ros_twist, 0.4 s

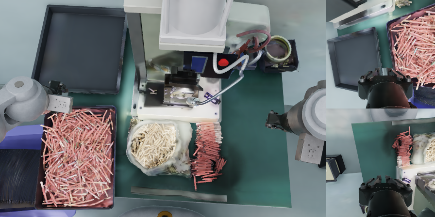R 364 -258 190, 23 7 -97, 12 99 10, 14. L 460 334 78, 43 -1 -90, -90 10 -43, 23. Camera 95 9 1009, 34 2 -94, 6 -100 0

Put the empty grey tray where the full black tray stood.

right_twist: {linear: {x: 0.052, y: -0.095, z: 0.012}, angular: {x: -0.02, y: -0.04, z: -0.06}}
right_gripper: {position: 0.013}
left_twist: {linear: {x: 0.036, y: -0.014, z: -0.010}, angular: {x: -0.08, y: -0.02, z: 0.27}}
left_gripper: {position: 0.023}
